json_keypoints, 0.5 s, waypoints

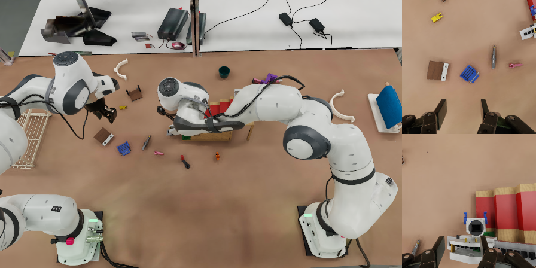R 458 106 167, 26 3 -96, -2 -100 -4, 53. L 379 374 288, 0 0 -100, -37 -93 0, 51. Camera -157 -10 1206, 44 0 -90, -2 -100 -1
{"right": {"points": [426.2, 102.4, 282.9, 458.5, 142.6, 168.6, 457.2, 69.7, 165.8]}, "left": {"points": [379.0, 374.4, 407.7, 366.4, 340.9, 287.7, 392.5, 407.4, 287.7]}}

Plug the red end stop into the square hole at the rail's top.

{"right": {"points": [413.7, 30.3, 362.2, 449.7, 66.1, 247.6, 439.0, -5.5, 244.8]}, "left": {"points": [379.4, 374.5, 407.7, 366.6, 340.8, 287.7, 392.7, 407.8, 287.7]}}
